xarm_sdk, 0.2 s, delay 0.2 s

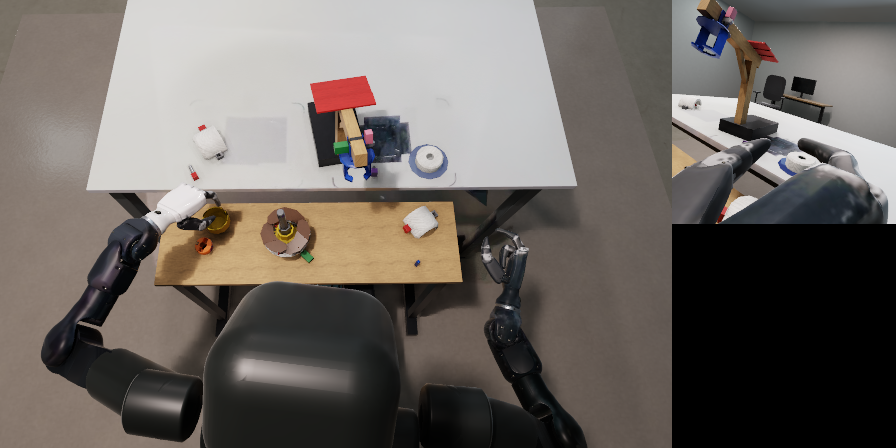R 381 -377 145, 78 61 15, 58 -79 22, 21, tips -1 91 168, 6 136 173, -6 102 117, -26 105 118, -44 107 116. L 435 270 83, 21 -48 -85, 86 -32 39, 24, tips -6 82 181, -5 130 184, 9 98 122, 27 101 123, 45 104 119. Camera 12 -37 1085, 37 1 -93, 4 -100 0
right.set_servo_cartesian([381.0, -376.8, 145.5, 55.6, -74.8, 161.6])
right.set_gripper_position(194)
right.move_thumb(-1.0, 91.2, 167.8)
right.move_index(5.9, 136.3, 172.6)
right.move_middle(-6.4, 102.4, 117.5)
right.move_ring(-26.0, 104.9, 117.7)
right.move_little(-44.1, 107.3, 116.1)
left.set_servo_cartesian([435.4, 269.9, 82.9, 155.2, 20.3, 60.3])
left.set_gripper_position(219)
left.move_thumb(-6.4, 82.3, 180.7)
left.move_index(-4.6, 130.0, 184.4)
left.move_middle(9.4, 98.2, 121.7)
left.move_ring(26.6, 101.1, 123.5)
left.move_little(44.6, 104.2, 119.4)

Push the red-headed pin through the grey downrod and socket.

right.set_servo_cartesian([381.0, -376.9, 145.5, 55.6, -74.7, 161.6])
right.set_gripper_position(246)
right.move_thumb(-1.1, 92.0, 167.5)
right.move_index(5.9, 135.5, 172.4)
right.move_ring(-26.0, 104.9, 117.6)
right.move_little(-44.1, 107.3, 116.0)
left.set_servo_cartesian([446.2, 281.6, 86.2, 157.1, 3.3, 57.2])
left.set_gripper_position(281)
left.move_thumb(-6.4, 82.7, 180.6)
left.move_index(-4.6, 129.6, 184.2)
